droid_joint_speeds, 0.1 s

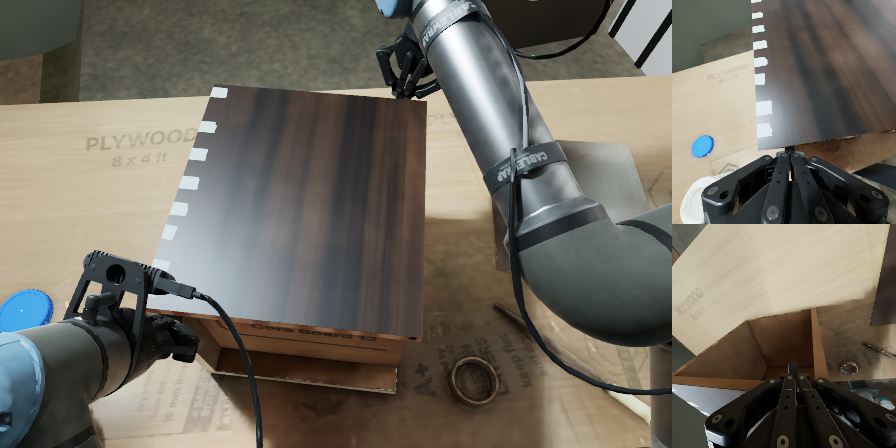R joints -73 -132 -34 -116 115 35, 687 -124 325, -28 33 -90, -38 -90 -21, 0. L joints -71 -45 -128 -72 76 37, 336 211 319, 47 -12 -87, -34 -94 -6, 1. Camera 124 16 902, 51 -4 -86, -7 -100 0

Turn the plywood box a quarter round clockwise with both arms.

[-0.01, 0.01, -0.02, 0.00, 0.00, 0.01, 1.00, 0.06, 0.02, 0.00, -0.02, -0.05, 0.07, 1.00]
